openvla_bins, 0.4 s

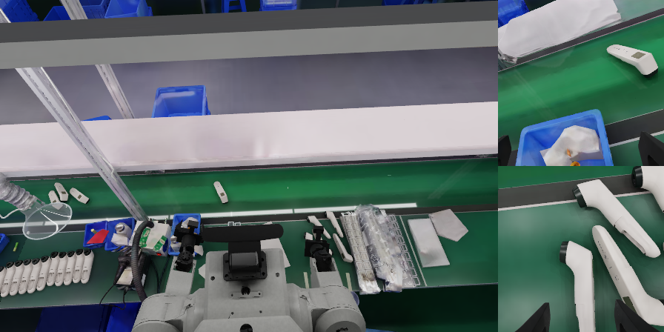R 296 351 1303, 6 -9 99, 100 6 -5, 45. L -262 266 1306, -2 -55 83, 96 23 18, 90. Camera 1400, -2 -57 -82

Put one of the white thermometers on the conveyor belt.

129 128 128 128 127 128 131 128 128 128 128 128 128 253
